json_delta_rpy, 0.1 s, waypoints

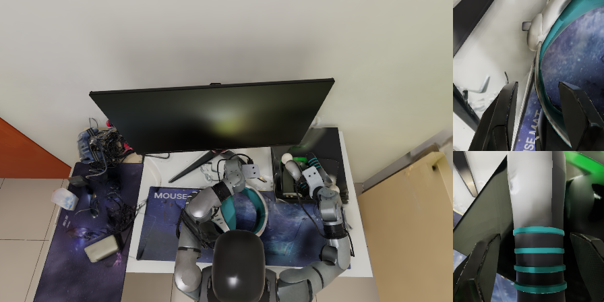R 362 -238 125, 60 29 -75, 49 -87 5, 56. L 352 20 118, 7 -9 -99, -97 -22 -5, 35. Camera 30 36 1047, 44 3 -90, 6 -100 0

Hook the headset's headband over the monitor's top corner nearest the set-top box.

{"right": {"position": {"x": -0.8, "y": -1.7, "z": 0.9}, "rotation": {"roll": 0.1, "pitch": 0.3, "yaw": -0.1}, "grip": 0.72}, "left": {"position": {"x": 0.0, "y": 5.2, "z": -15.7}, "rotation": {"roll": 3.3, "pitch": 0.8, "yaw": 1.1}, "grip": 0.35}}
